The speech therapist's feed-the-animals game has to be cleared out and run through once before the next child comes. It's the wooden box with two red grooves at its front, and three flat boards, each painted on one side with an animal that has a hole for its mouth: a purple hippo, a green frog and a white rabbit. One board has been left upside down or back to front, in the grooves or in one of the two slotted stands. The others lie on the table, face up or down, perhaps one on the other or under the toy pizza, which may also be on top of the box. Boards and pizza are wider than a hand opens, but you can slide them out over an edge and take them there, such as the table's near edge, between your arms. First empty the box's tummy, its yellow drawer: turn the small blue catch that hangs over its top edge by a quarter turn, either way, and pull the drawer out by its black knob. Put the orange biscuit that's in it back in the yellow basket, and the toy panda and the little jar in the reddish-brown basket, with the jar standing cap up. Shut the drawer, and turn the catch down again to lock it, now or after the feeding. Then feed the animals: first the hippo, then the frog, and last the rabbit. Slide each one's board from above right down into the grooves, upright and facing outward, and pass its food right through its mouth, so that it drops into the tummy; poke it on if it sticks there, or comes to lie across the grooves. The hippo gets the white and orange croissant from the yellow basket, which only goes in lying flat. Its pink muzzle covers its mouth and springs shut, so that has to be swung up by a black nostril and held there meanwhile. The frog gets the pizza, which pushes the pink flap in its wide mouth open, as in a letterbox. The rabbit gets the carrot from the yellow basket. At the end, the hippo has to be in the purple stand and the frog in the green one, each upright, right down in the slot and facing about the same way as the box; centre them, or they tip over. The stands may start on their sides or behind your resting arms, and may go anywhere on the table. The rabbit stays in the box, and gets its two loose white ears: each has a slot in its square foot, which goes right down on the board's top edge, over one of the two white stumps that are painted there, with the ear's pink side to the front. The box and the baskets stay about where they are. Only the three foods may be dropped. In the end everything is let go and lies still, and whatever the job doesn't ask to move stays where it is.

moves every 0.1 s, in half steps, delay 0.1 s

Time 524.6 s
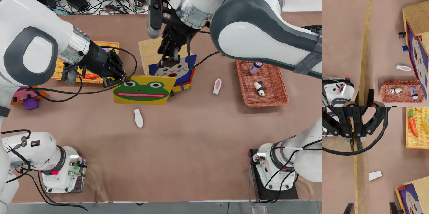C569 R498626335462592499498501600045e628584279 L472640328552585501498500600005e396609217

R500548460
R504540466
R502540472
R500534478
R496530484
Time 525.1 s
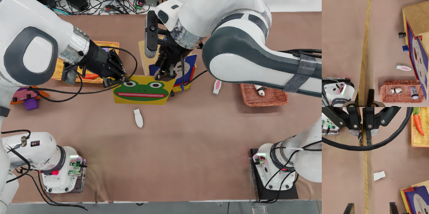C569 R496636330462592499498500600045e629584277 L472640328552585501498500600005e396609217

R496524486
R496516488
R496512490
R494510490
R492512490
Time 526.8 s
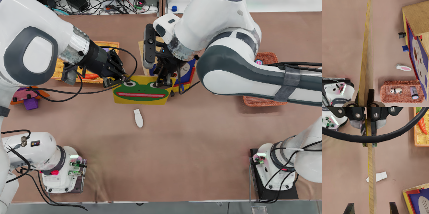C569 R495643328461592500498499600045e629584276 L472640328552585501498500600005e396609217

hold
R496498500
R496498498
R496496496
R496496496
R496496498
R498496498
R498496500
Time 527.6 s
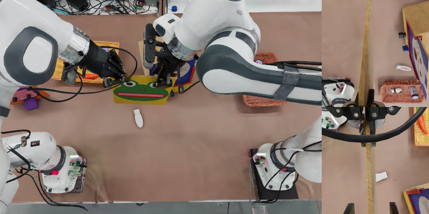C569 R495643329461592499498500600045e628584277 L472640328552585501498500600005e396609217

hold
R500498500500498500460
R500500500500498498460
R500502500500498498460
R500502500500498498470
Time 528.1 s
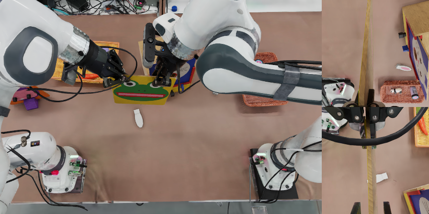C569 R494642329461592499498500600022e628584277 L472640328552585501498500600005e396609217

R502502500502498498486
R502500500502498498494
R502500500502498498494
R502500500502498498494
hold
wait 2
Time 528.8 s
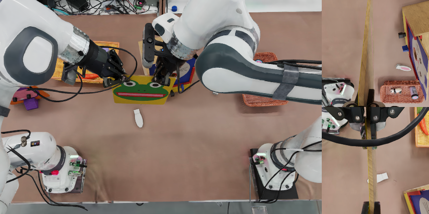C569 R494643329461592499498501600006e628584277 L472640328552585501498500600005e396609217

hold
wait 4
L500500498500500500535
L500500500500500500535
L500500500500500500535
L500500500500500500524
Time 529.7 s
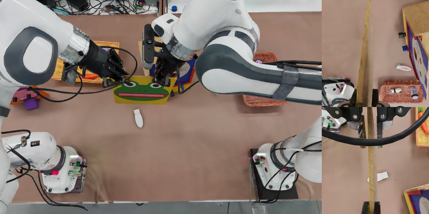C569 R494643328462593499496500600006e628584277 L472640328552585501498500600027e396609217

R502498506 L500500500500500500513
R502498506
R502498506
R500498506
R500498504
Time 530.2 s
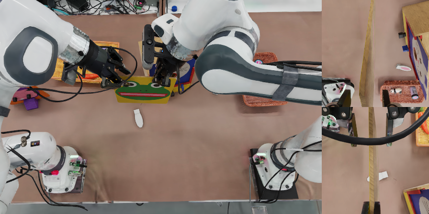C569 R494643328462593499497500600006e628584277 L472640328552585501498500600040e396609217

hold
hold
hold
hold
hold
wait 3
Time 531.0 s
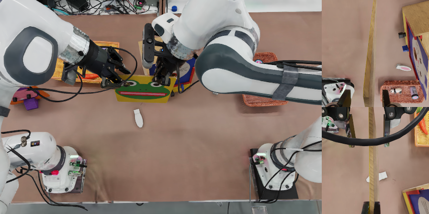C569 R494643329462592499497500600006e628584277 L472640328552585501498500600040e396608217

L484474500
L468448500
L460436498
L444438505500512502507
L436446513500522502507
R516478512 L444480521500530502507
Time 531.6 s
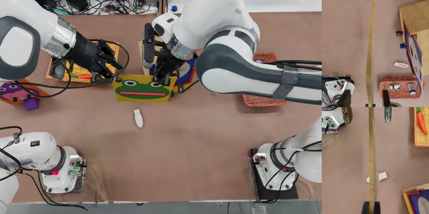C569 R494643329462592499498500600006e628584277 L465631328553585502501498600047e395607218

R530456526 L456508531498536500500
R542434539 L470530538496540500500
R542440531 L482532532494532500500
R548434531498494496494 L484536530494532498500
R550436531498492496494 L482536530496534498500
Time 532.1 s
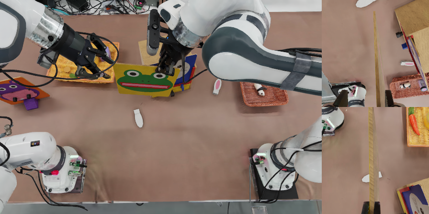C569 R499634335461592501500499600006e629584277 L459633333553585494518495598047e393602224

R554430537498490496494 L478540532498538498500
R544444529498492498494 L482534526496532498500
R544444529498492498494 L482538526496532498500
R546444529498490496494 L480542528496534498500
R552438535496490496494 L478546530498538498500
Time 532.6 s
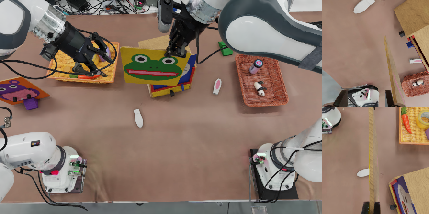C569 R506624343462593501499498600006e631584278 L455638337552584487535493593047e391597231

R544448529496490498494 L484538526496532498500
R544448533496492498494 L486538528496532498500
R544450535496490498494 L486540528496534498500
R548446541496490498494 L484542532498538498500
R534456532496490498494 L488532530496532498500
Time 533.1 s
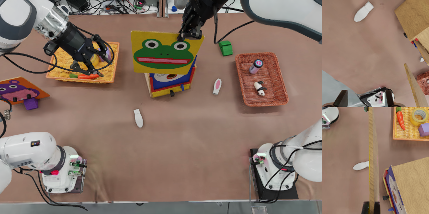C569 R516614351464593501498498600006e631584279 L451645340550584479551491586047e389592239

R534458538496490498494 L488534532496532498500
R533460542494488498494 L488536534498536498500
R539458550494488498494 L486542536498540498500
R527466542494490500494 L492534530498532498500
R529470546494490500494 L492536532496532498500
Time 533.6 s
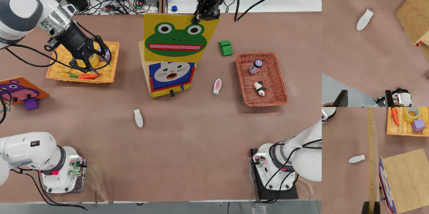C569 R526606360465594502497497600006e631584282 L447651344546584472565489575047e388589248

R533472546492488500494 L490540534498534498500
R541470553492488500494 L486544536498538496500
R529476542492488502494 L492538532498532496500
R531482546494488502494 L494540534498534496500
R535488548494488502494 L492542536498536498500
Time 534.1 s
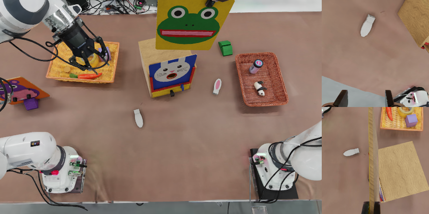C569 R536601370467594502496497600006e629585286 L444657348542584466576488563047e386586257

R541492551492488500494 L490546538500538498500
R531492542492488502494 L496540534498532498500
R526496538492488502494 L500538532498530498500
R518498532494488502494 L502536528498526498500
R516502526494488502494 L502534526498526498500
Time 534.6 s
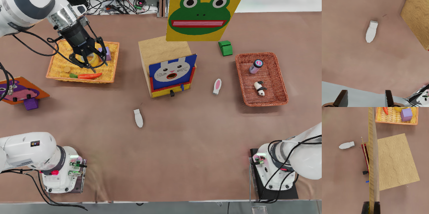C569 R544600378468595501495497600006e627586290 L440662352537584461585486551047e384584265

R512502522494488504494 L502532524498522498500
R510500518492488504494 L504530522500520498500
R506500512492490504494 L506528520500518498500
R504500510494490504494 L506526518500518500500
R500500508494490504494 L508526518498516500500
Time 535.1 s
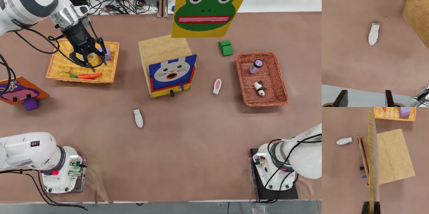C569 R549601384469595501494497600006e627586293 L439664354535584458589485543047e383584271

R500500506494490504494 L508526518498516500500
R502500508494490504494 L508526518498516500500
R498500504494490504494 L510524516498514500500
R496500502492490504494 L512522514498512500500
R490500496492490506494 L512520514498510500500
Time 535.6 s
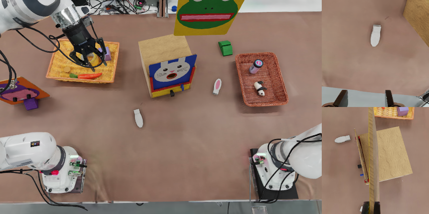C569 R551601386470595501493497600006e626587294 L438666355533584457590485540047e383584273

R488500496492490506494 L512518512498510500500
R488500496494490506494 L512516512498508500500
R490500494494490504494 L508512510
R492500498496492504494 L504508506
R494500500496494502494
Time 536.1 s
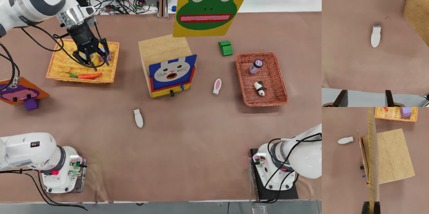C569 R550601385468595498491499600006e626587296 L440668356531584455592485536047e382584277

hold
L498496496
L496496496
L496498496
R502498496 L496498494
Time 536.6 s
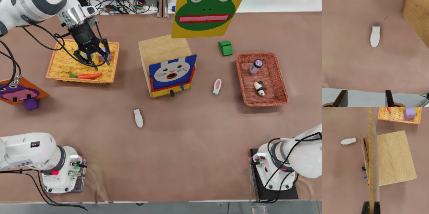C569 R549601386468595496488500599006e625588298 L440668357531583454592485536047e382584279

R502500496 L496498494
L496498494
L496498494
L496498494
L496498494
L496500494
R522508518 L490516502500510498500
R542514539 L482530512500520498500
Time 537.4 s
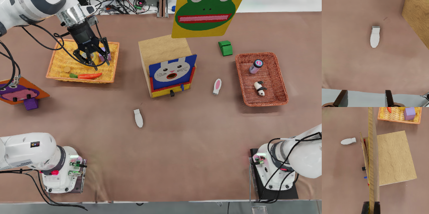C569 R550601386468595496488500599006e625588298 L440668357531584455592485535047e382584278

R561520559500498498494 L478540520502528496500
R549520553 L486536522500522496500
R547526557 L492540530498524494500
R543528561500496498494 L492544538498528494500
R549530567 L491548544498532494500
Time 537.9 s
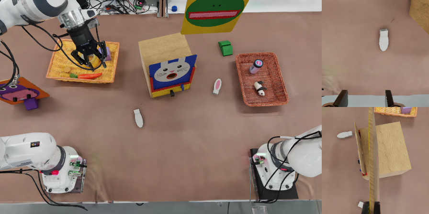C569 R561605395468595496488500599006e626589301 L434673358523585454597485520047e382584281

R537522554 L499538542498526494500
R539526556502496498494 L503538546498528494500
R541530559 L501540548498530494500
R547536565502496496494 L499544550500534492500
R537530554 L505536544498526492500
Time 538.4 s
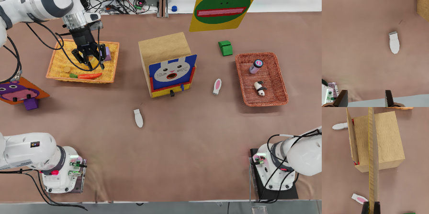C569 R569610403469595496486500599006e626590305 L430679361516586451599484504047e381585288

R535536558 L505538544498526492500
R535542558 L501542544498528494500
R541548565502496498494 L499546548500532494500
R531538556 L505538542498526494500
R531546558 L505540542498526494500
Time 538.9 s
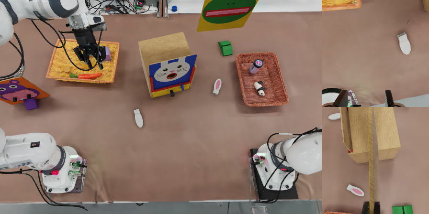C569 R579618413471596494484502599006e626592310 L426686366508586450597482485047e380587296

R531550560 L503544544500530494500
R537558564504498500494 L499548548500534492500
R529548552 L505542542498526492500
R529556550 L505544542498526492500
R529562550504498500494 L503546544498528494500
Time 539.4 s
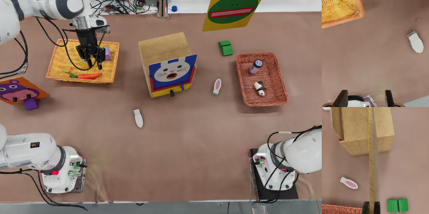C569 R586626420472596494484501599006e627594314 L423691370501587451593481469047e380589302

R535570552 L499552546500532494500
R527558542 L506544540498526494500
R529562542502498500494 L508546540498526492500
R529566542 L503548542498528492500
R533574548504498498494 L499552546500532492500
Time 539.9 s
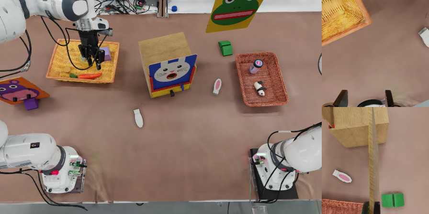C569 R593637429473596494483501598006e627597318 L419697375493588452586481452047e379592307

R526562540 L506546540500524494500
R528566540 L506548538500526494500
R528568540502498500494 L506550540500528494500
R533576544 L501554544500532492500
R526562536 L508546538498526494500
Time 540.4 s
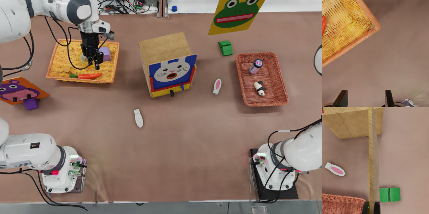C569 R600649435473596494482501598006e628599322 L415703380485589456575481437047e379594312

R528568538502498500494 L506550538498526494500
R526570540504496498494 L504552540498528494500
R529578542 L501558542498532492500
R522564534 L508550536498524492500
R524568534 L508552536498524492500
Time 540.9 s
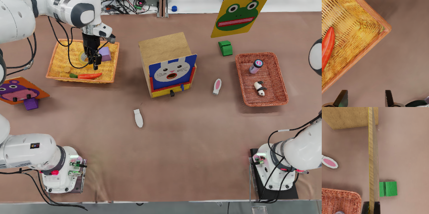C569 R606662442474596494481501598006e628603327 L412709384479589460563481424047e379596315

R526572536 L504554538500528494500
R530580540504496500494 L499558542500532494500
R524566534 L506550534498524494500
R520574530 L502560536498530492500
R514578526 L497566542500536492500
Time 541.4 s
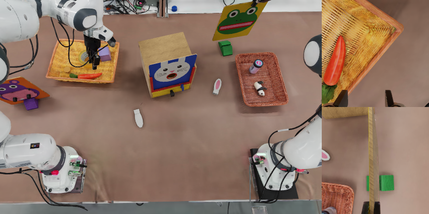C569 R611674447474596494480501598006e629607331 L408715389474590465549481415047e379598319

R508566520 L500562538500532492500
R504564514 L496568536500532492500
R500556508 L494568532498534494500
R498550504 L490568530500532494500
R496536502 L496556520498522494500
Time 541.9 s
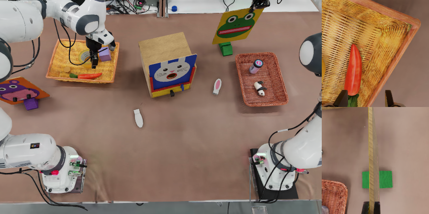C569 R613684449475597494480501598006e628610334 L406721395469591473530482406047e378600322

R494524502 L498552516498520494500
R492512502 L498548516498518494500
R490508502 L498546516498518494500
R490506502 L500546514498514494500
R490506502 L500546512498514494500
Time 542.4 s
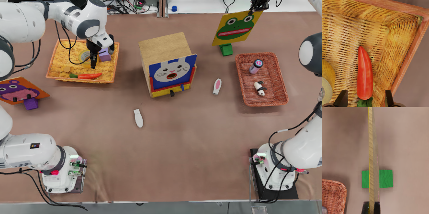C569 R613687450474596494480501598006e628610334 L403726399467592478517483403047e378602323

R490506500 L500546512498512494500
R492504498 L500546512498512494500
R496502496 L502544510498510496500
L504540508498508496500
R502496496 L508536504498504496500
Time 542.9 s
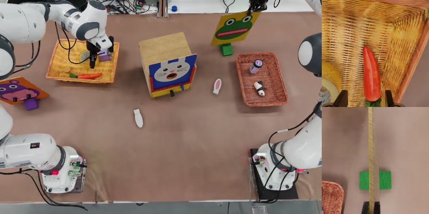C569 R612689450475597495479500598006e628610334 L402729400466592481510483402047e377603324

R502494498 L510532502498502494500
R502494498 L510530502
R502494498 L508530500
R502496496 L508530500
R502496496 L508526500
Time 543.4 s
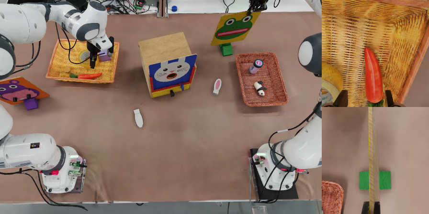C569 R612688450474597495479499598006e628610334 L402730401466592481509483402047e377603325

R502498496 L506520500
L504510502
L504500504
L502494504
L504492504
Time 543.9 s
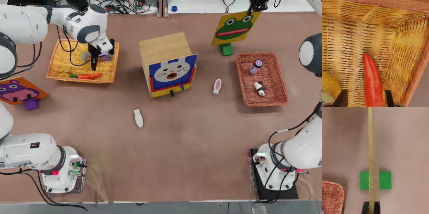C569 R612688450474597495479499598006e628609334 L402734400468593480509482402047e377605327

L502492504
L500494504
L498494502
L498496500
hold
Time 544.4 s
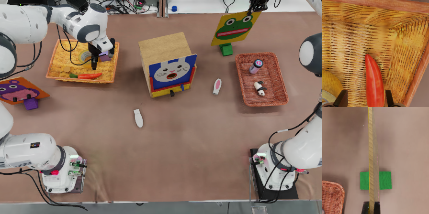C569 R612688450474597495479499598006e628609334 L403733401468593481509482402047e377605327

L498498496
L498498496
R502506502496500500494 L498498496
R502510502 L498498496
R502514504492500500494
R500518506490500502494
R500518508492500502494
R498514516
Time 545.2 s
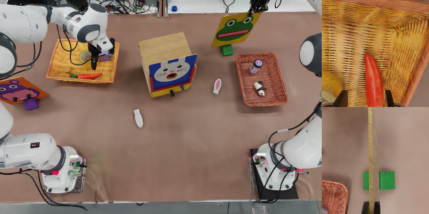C569 R613689448474596493479502598006e628609334 L403733401468593480509482402047e377605327

R496512518
R494508518
R492506518
R494506518
R494504520
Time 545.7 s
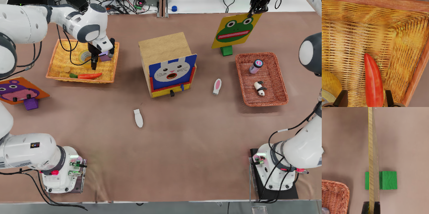C569 R613690448474596491479504598006e629610335 L403733401468593480509482402047e377605327

R496500520
R494496516
R494496514
R496496508
R498496502
